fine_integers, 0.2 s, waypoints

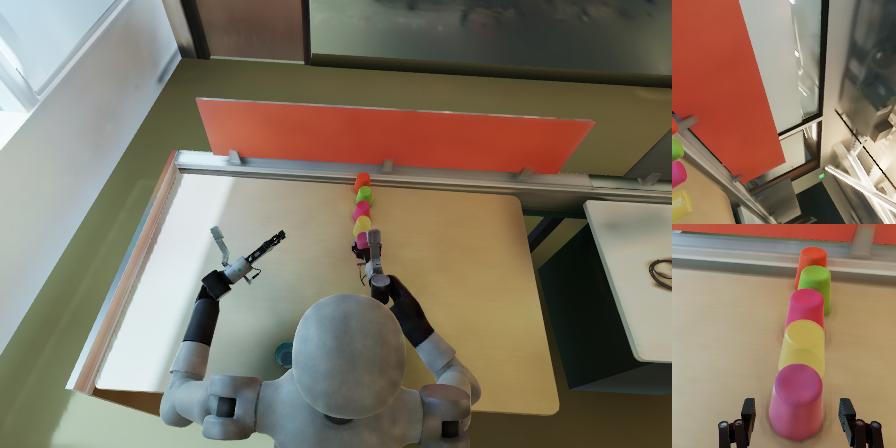R 599 -79 134, 89 14 -44, 16 -99 0, 69. L 531 214 273, 67 -72 19, -39 -12 91, 69. Camera -100 22 1344, 54 1 -84, 6 -100 3
59876,-7862,13426,-25872,-2167,-16169,6855,53080,21374,27252,14192,2681,9292,6861

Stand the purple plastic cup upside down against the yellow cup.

57977,-7996,16522,-25993,-2290,-15876,6936,53083,21386,27238,14199,2688,9293,6940
